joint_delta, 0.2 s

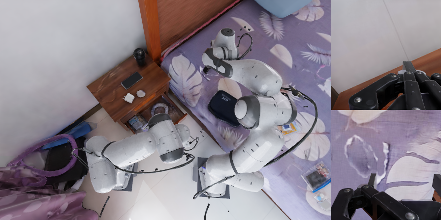R joints -16 30 24 -99 -14 126 -38, 663 -253 159, 0 1 -100, -77 64 0, 89. L joints -68 60 3 -127 -22 185 -64, 231 -50 -222, 5 7 -100, -33 94 5, 0. Camera 10 18 1163, 31 1 -95, 7 -100 1

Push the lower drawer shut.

R500500500500500500500499 L520506503503506511509499
